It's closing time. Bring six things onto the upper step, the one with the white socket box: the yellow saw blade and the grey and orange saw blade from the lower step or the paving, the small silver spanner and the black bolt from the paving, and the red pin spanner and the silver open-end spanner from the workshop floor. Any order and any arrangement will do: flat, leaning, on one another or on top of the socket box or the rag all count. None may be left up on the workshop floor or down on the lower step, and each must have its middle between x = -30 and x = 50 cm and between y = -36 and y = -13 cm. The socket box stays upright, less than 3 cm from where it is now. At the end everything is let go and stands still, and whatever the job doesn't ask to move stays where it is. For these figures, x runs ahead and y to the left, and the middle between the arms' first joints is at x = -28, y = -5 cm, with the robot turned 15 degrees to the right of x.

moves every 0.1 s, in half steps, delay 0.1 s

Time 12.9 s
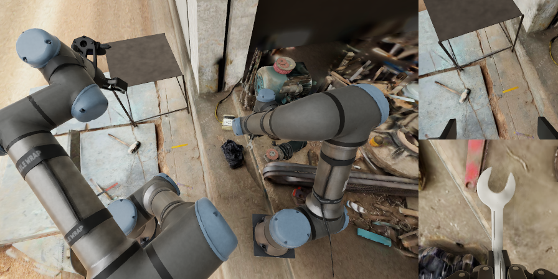C560 R566759400497599490596500471012 L423641377502589546600500495087

R449490442502448500490
R431486416502428500490
R420484393502410500490
R414484372502394500490
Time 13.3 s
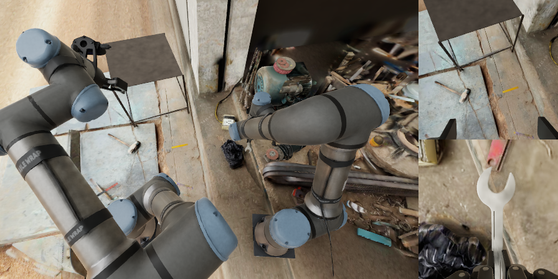C560 R559758392500599490600500493012 L423641377502589546600500495087

R415484353502380502490
R424486340502370500490
R435488331502364500490
R451492329502360500490
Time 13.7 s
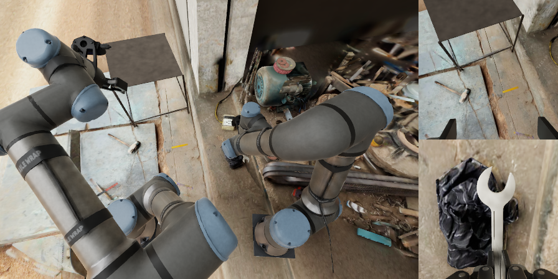C560 R549756374504600492590500543012 L423641377502589546600500495087

R465494333500362500490
R481498341500366498490
R494502356500372498490
R506504372500384498490
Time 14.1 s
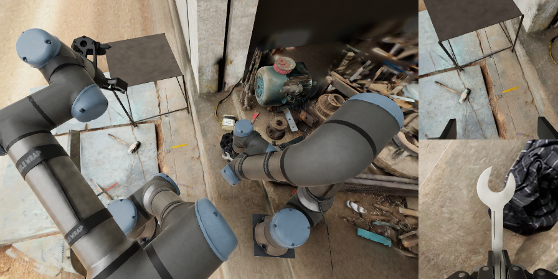C560 R544755354508600495553500585012 L423641377502589546600500495087

R513506394500398498490
R516506415500418498490
R515504440500440498490
R510504463500462498490
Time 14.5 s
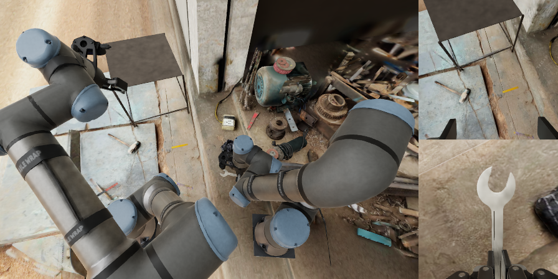C560 R546756342510599499515500599012 L423641377502589546600500495087

R506502479500478500490
R503502490500488500490
R501500496
hold
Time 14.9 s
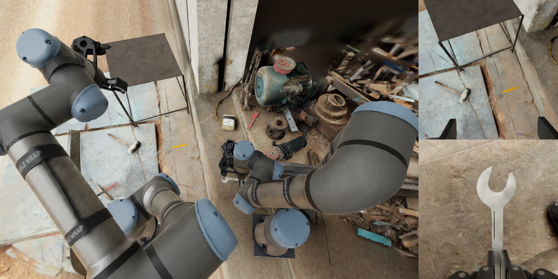C560 R546756339510599499506500600012 L423641377502589546600500495087

hold
hold
hold
R500510500
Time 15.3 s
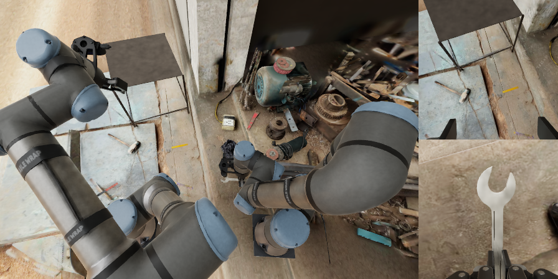C560 R546756339510599500505500600012 L423641377502589546600500495087

R500520500
R500532500
R500540500
R500544500
R500544500
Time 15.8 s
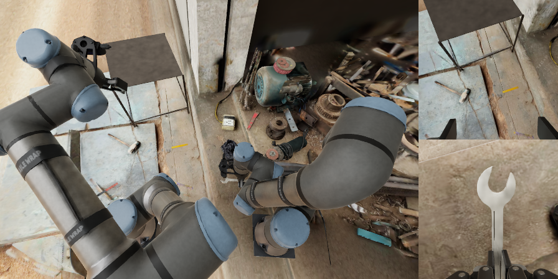C560 R546760339510599500505500600012 L423641377502589546600500495087

R500544500
R502546500
R502546498
R502546498
